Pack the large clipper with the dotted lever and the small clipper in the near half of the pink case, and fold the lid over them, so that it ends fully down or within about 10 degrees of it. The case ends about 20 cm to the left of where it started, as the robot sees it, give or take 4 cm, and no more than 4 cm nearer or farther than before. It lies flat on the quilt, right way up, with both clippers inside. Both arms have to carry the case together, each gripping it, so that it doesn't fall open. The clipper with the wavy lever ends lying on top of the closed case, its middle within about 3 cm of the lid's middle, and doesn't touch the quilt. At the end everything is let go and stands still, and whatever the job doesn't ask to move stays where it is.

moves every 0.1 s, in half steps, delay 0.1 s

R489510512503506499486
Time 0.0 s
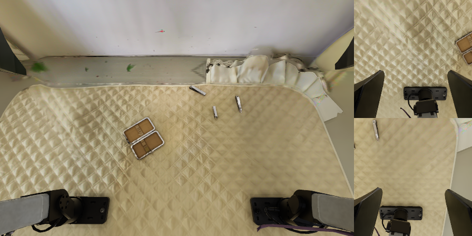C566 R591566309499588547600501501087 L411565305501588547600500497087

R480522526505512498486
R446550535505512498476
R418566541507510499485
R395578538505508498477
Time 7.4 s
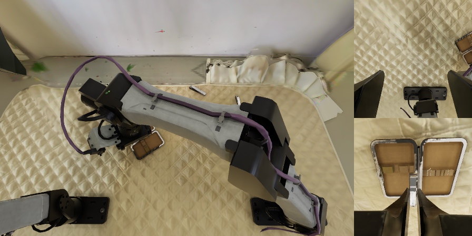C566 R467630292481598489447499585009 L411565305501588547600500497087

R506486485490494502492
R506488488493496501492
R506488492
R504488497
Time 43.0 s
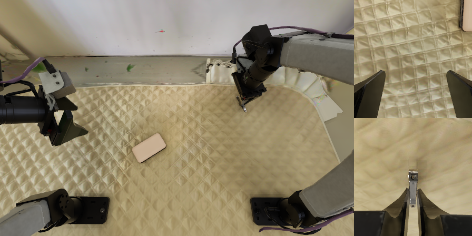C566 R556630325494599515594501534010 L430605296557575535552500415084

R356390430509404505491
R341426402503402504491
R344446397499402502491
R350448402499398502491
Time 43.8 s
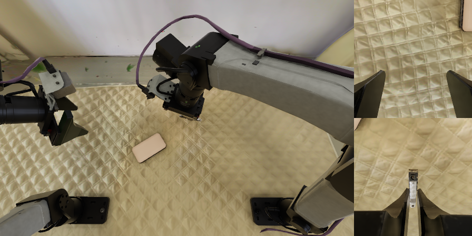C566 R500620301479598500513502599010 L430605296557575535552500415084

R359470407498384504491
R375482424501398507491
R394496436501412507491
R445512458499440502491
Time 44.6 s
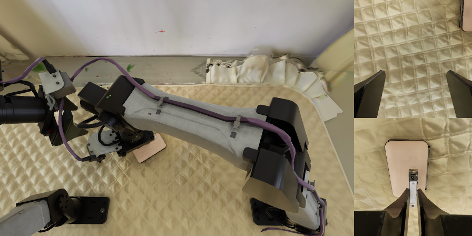C566 R470627287481597486447502585010 L430605296557575535552500415084

R505478494499494502491
R505478494
R505478494
R505480494
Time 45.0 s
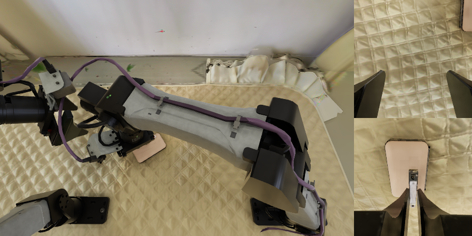C566 R470627286481597485445502584010 L430605296557575535552500415084

R505480494
R506480497
R504480497
R503480499
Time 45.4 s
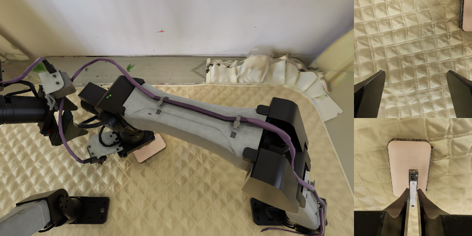C566 R471627286482597484445504583010 L430605296557575535552500415084

R498480499
R496480503
R494480503
R494482503
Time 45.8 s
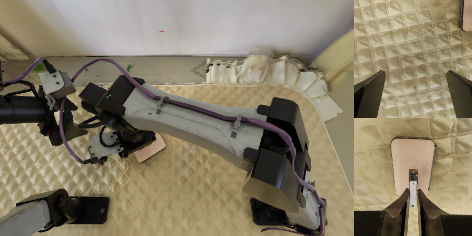C566 R471626286482597484445504583010 L430605296557575535552500415084

R495488502
hold
hold
hold
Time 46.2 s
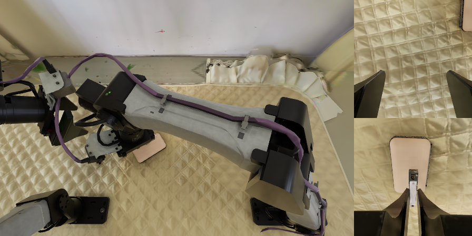C566 R470624286481597485444502583011 L430605296557575535552500415084

R500504500
R500504500
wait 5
R493518501501502503491
R487534500503504506491
R492546498502504505491
R496548495501504503491
R493532496502504505491
R490522497502504505491
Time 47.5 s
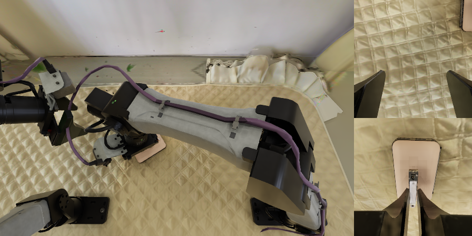C566 R472631285483597484446504584011 L430605296557575535552500415084

R493516496
R493508496503502504491
R493506496
R492502498
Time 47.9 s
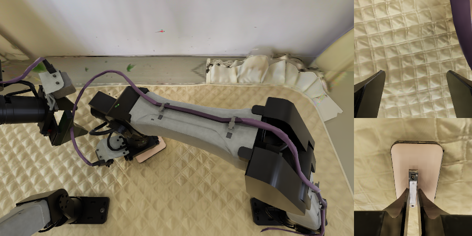C566 R473633285483597484446505584011 L430605296557575535552500415084

R492502498
R492502498
R492502498503500504519
R495502497501500503519
R496500500501500503516
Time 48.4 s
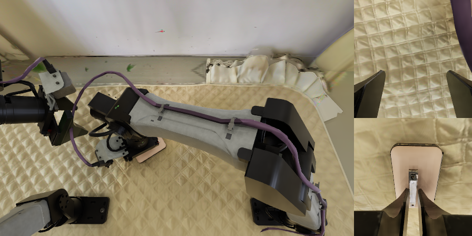C566 R472634284482597484446504584028 L430605296557575535552500415084

hold
hold
hold
hold
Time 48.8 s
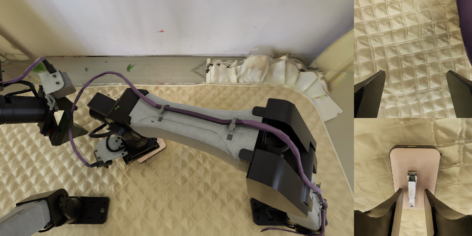C566 R471633284481597485446503584028 L430605296557575535552500415084

R505500498
R509498496497500496500
R512484495498500495500
R513472496497500494500
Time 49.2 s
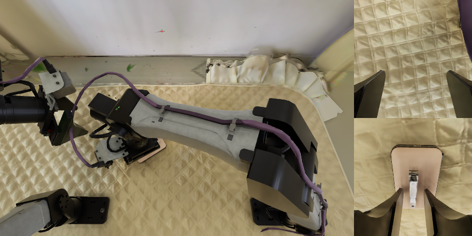C566 R472633284481597484446503584028 L430605296557575535552500415084

R497450494495498502500
R482432491494496508500
R464420486481492537519
R456418481465486563519
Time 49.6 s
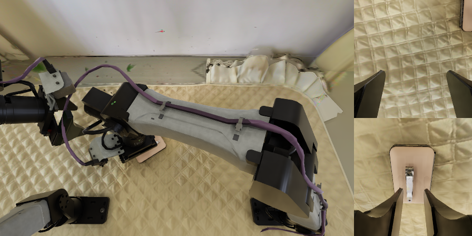C566 R468626284476595483445501584035 L430605296557575535552500415084

R478416495452482588531
R493416526447482607520
R512448542449486607531 L514504503500488500500
R514474543453488604519 L527510505498476499500
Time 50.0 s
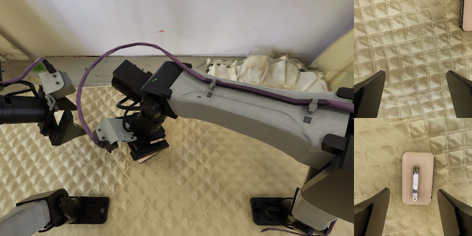C566 R473617285442571461446502584073 L430606295557575535554499416084

R503506524462488586512 L568518490503470499500
R499520511468488571500 L601518483508468497500
R495524502475492548500 L632520471513474493500
R503538499478496529500 L642518474516478490500
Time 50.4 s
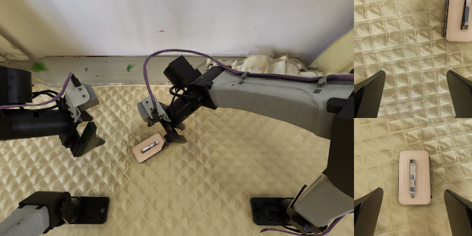C566 R477620287423541451446500584085 L446612286555576535556498417084

R504538502483498516500 L624532479514486489500
R503536504485498508500 L605542484513492489500
R497524505490498506500 L559546495508494493500
R498522504491498504500 L530544500506498497500
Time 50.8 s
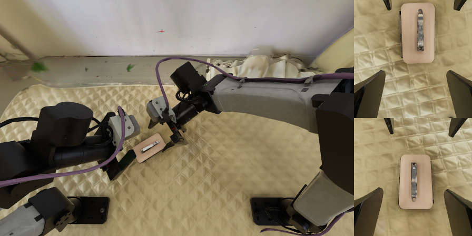C566 R477622287421535449446499584085 L463623276556577531551497414084

R498524504490498502500 L517520511506498497500
R501524503490498502500 L514502516509498496500
R501522503491500500500 L518488521510498494500
R498508504 L517486520510498494500
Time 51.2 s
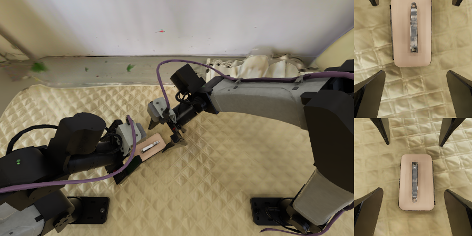C566 R478625287421533448446503584085 L463627275555578530551497414084

R498498504 L516488517510498494500
L514488516510498494500
L512490515507498495500
L506494510
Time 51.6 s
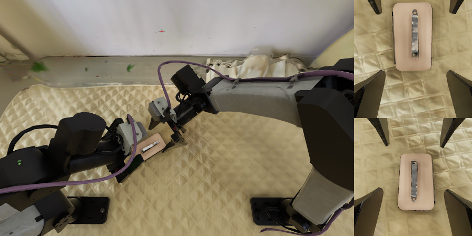C566 R477624287421531447445502584085 L465626276557575532551498414084

L503498506
hold
hold
hold
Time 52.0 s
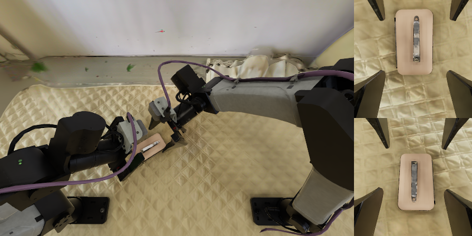C566 R477624287421531448445502584085 L465625277558574534551499414084

hold
R497520505504498502500 L507514508504500497500
R494538511505498503500 L517526520508498493500
R494550511505498503500 L513540518507498495500
R497548510507498504500 L511540514505498496500
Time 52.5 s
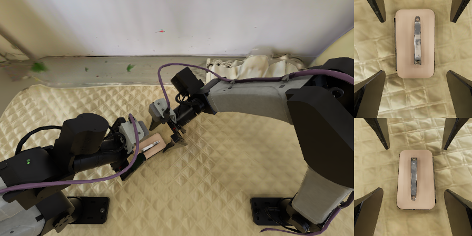C566 R477630288421532447446505584085 L466631278557575534552499415084

R496534507507498504500 L509530509505500496500
R498528504505498503500 L504524505504500497500
R502520501 L502516501501500498500
R503514499 L500510500500500500500
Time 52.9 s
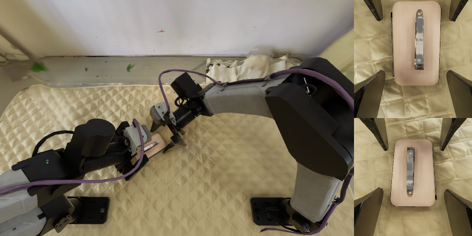C566 R477635288421532447445505584085 L466636278557575534552499415084

R503508499 L500504500
R504506497
R504506497
R503506495
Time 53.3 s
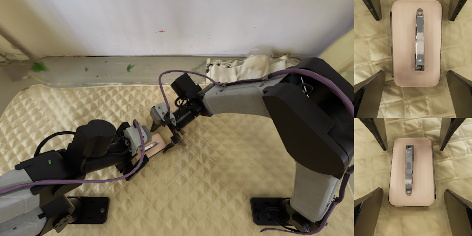C566 R477635289421532447445504584085 L466636278557575534552499415084

R505506496
R505508496
R505506496500498500460 L500500500500500500460
R502504496498500499460 L500500500500500500460
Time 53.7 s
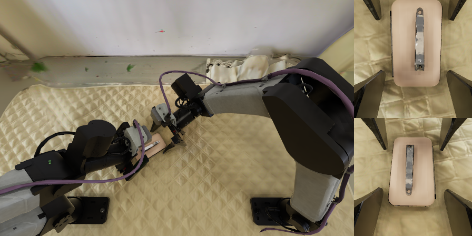C566 R477635289421532447445502583070 L466637278557575534552499415069

R502504496498500499460 L500500500500500500460
R502504496498500499460 L500500500500500500460
R502504496498500499460 L500500500500500500460
R502502496498500499460 L500500500499500502460
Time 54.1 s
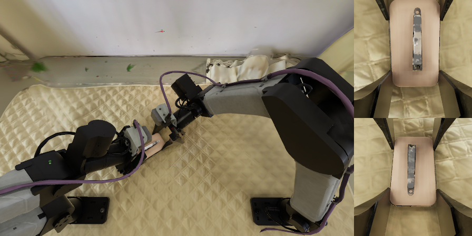C566 R477635289421532447445501583060 L466637278557575534552499415060

R505500496497500496490 L496500495
R505498494496500495490 L491502491495500504490
R506486492494500495490 L489490490495500506490
R505472494496500495490 L487480486492500507490
R502458496497500496490 L494460495495500504490
R500444500501500498490 L501442503502500501490
R504452502 L502452505
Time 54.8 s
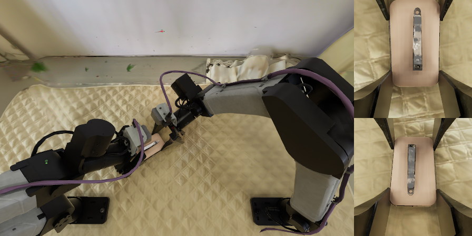C566 R476633288421529446444502583060 L465634277556576533553497415060

R504460502503502495490 L502462505
R504470502503502495490 L503472506
R503472504503502495490 L503474506
R504472502503502495490 L503474506
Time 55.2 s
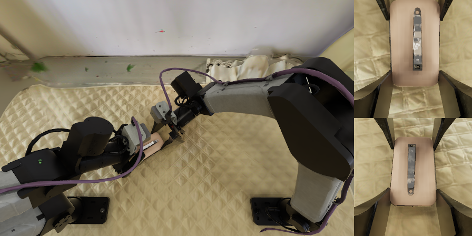C566 R476632288421529446444502583060 L465632277556576533553498415060

R504472502503502495490 L503474506
R504476502503502495490 L503478506
R503484504503502495490 L502486505
R501492503 L502494505
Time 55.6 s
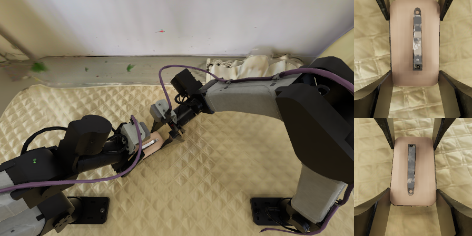C566 R477629288421530446444501583060 L466630277557575533553498415060

L501498503
hold
hold
hold
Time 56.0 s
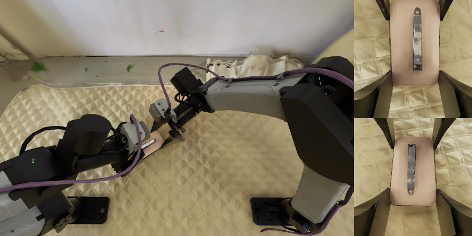C566 R477628288421531447444501583060 L466629277557575533552498415060

R487496507501506498490 L492500494499508502490
R475490514501508498490 L484502483496518503490
R450486519500514500490 L463502476496528503490
R427486523497518501490 L446504470497540501490
R402488524497522501490 L426504469500548500490
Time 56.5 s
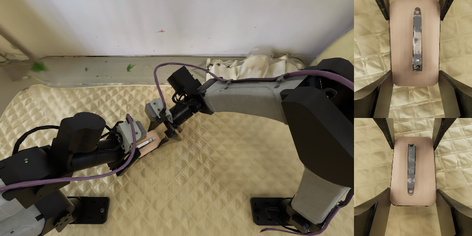C566 R472627289420533449447500585060 L460628278557575533550500413060

R389492523496524500490 L415506465502554496490
R375502519491522500490 L400510471504550497490
R368514515487520500490 L392514473503546499490
R369526509486518502490 L389520483504540500490
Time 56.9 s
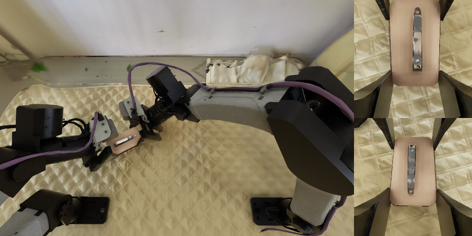C566 R454625291417536458454498589060 L442627281560574531543503410060

R377532506484518501490 L391526493505538503490
R392536505487514503490 L400532498505528503490
R404538502491508504490 L406536503504518505490
R429536502494504508490 L430534504504510505490
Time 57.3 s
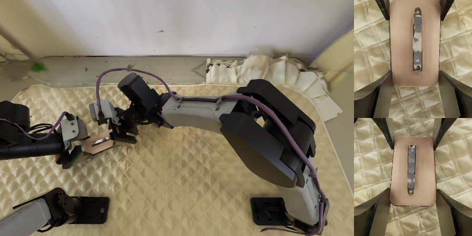C566 R437629291415536463460501592060 L424631282563574524537500407060

R448538500494502508490 L447536506502504505490
R470534498494498508490 L469530504500500504490
R480530499494498508490 L480526503499498502490
R485526499495496509490 L487520503
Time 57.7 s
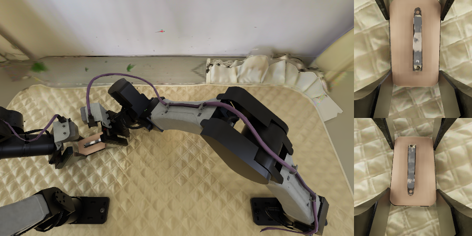C566 R432633291414536464462502592060 L419635282564574523535499406060

R488524498496496507490 L488518501
R488520498496496507490 L489516499
R490520497496496507490 L491514500
R490520497496496507490 L491514500
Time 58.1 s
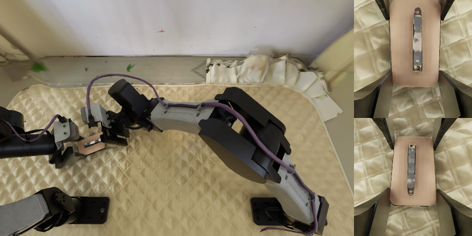C566 R432633291414536464462502592060 L419635282563574523535499406060

R490520497496496507490 L491514500
R490520497496496507519 L491514500499498502519
R493518496496496507519 L492514498497498501519
R497514494495496504518 L498510495496498498517
R496502500503496508500 L515502488493498492500
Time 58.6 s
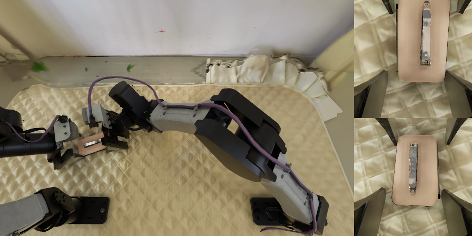C566 R431635290414534462461505592078 L415637284560576525535504406077

R496500503503498506500 L516502486493496492500
R498502504504498505500 L516502486493496492500
R498502504 L515502488493498492500
R501502503 L517500484491498491500
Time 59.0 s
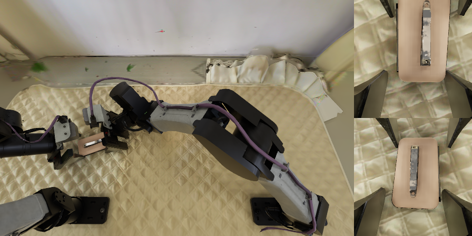C566 R430635290414532461460504592078 L415637284560576525535504406077

R504500502503500499500 L520496479489498490500
R504490500501500498500 L522484475488498489500
R505480498500500496500 L525472470484498487500
R506462497 L524452472486498488500
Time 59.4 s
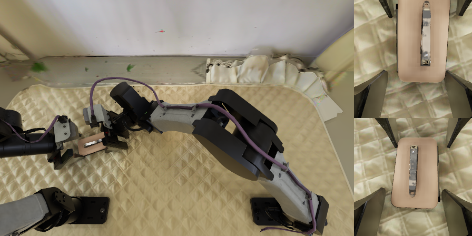C566 R430635290414532461460504592078 L416636283561576524535501406077

R509444496 L517434480489498490500
R517418498 L507428495
R524392497499496497500 L504432500501498498500
R551370506 L506438497
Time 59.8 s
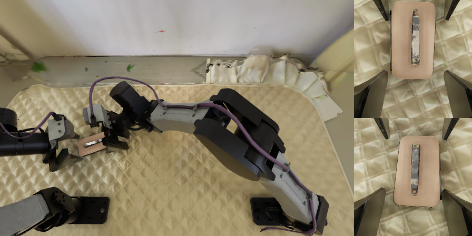C566 R432634290415534460460507592078 L417630282562575522536498407077

R577360513506496505500 L507440495
R587376514506498505500 L504442500
R588404509 L504448500501500498500
R566432503503498499500 L504454502
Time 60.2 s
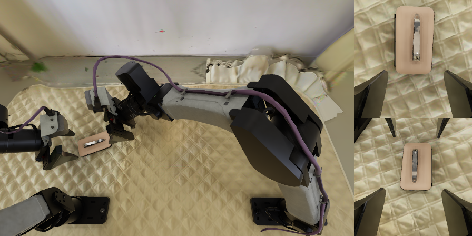C566 R442616295413531462461502592078 L417625282562575522536497407077

R552454495499498497500 L504458502504500500500
R536464487 L504464502
R524464483 L504470500
R517462484 L504472500
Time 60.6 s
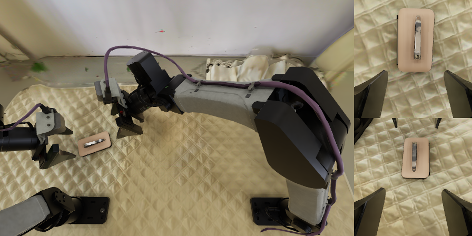C566 R447616297413532462461504592078 L417623282562575522536498407077

R515460483 L504472502
R515460485 L504472502
R515460485 L504472502
R511462488 L504478500
